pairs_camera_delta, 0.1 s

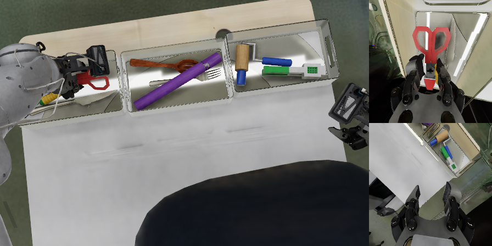R 321 -11 915, -47 -21 86, 56 -82 11, 60. L -266 -108 1100, 19 -5 98, 21 98 1, 28. Camera 1117, 0 -16 -99

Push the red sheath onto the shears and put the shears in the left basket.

R: position x=+5 y=-3 z=+3 rotation rx=-1.0 ry=+0.8 rz=+1.4 grip=-1 | L: position x=-2 y=+1 z=+2 rotation rx=-0.1 ry=-0.5 rz=+0.0 grip=+12
